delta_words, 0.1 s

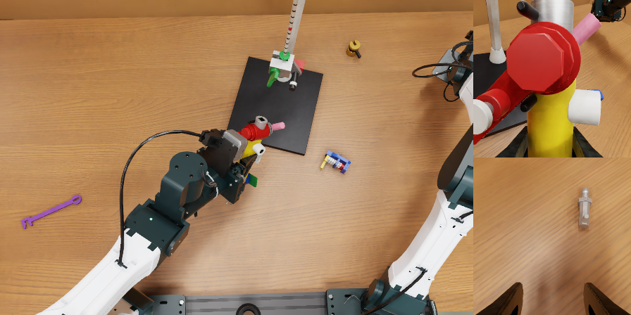R 536 860 520, 34 76 55, 83 2 -55, 44. L 22 726 252, 67 39 63, 73 -18 -66, 28. Camera 928, 0 95 32, 100 0 0

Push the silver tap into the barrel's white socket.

R right 32 up 16 away 12 tipaway 3 cw 5 tipright 3 open 1 L left 6 down 24 near 5 tipnear 2 tipleft 2 close 28
